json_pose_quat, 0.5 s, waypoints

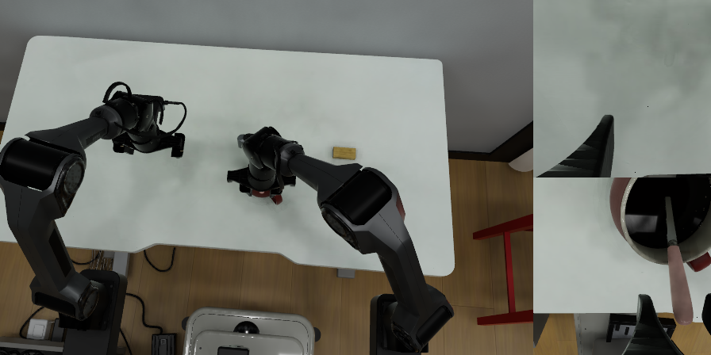R 263 -14 122, -11 0 -99, 0 -100 0, 41. L 336 234 140, 4 0 -100, -1 -100 0, 99. Camera -26 -32 1151, 30 1 -95, 7 -100 1
{"right": {"position": [0.263, -0.014, 0.122], "rotation": [0.001, -0.998, 0.000, 0.056], "gripper": 0.041}, "left": {"position": [0.336, 0.234, 0.140], "rotation": [0.000, -1.000, 0.007, -0.019], "gripper": 0.099}}

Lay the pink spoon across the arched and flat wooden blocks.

{"right": {"position": [0.262, -0.015, 0.122], "rotation": [0.003, -0.998, 0.001, 0.056], "gripper": 0.000}, "left": {"position": [0.336, 0.235, 0.140], "rotation": [0.003, -1.000, 0.007, -0.024], "gripper": 0.100}}
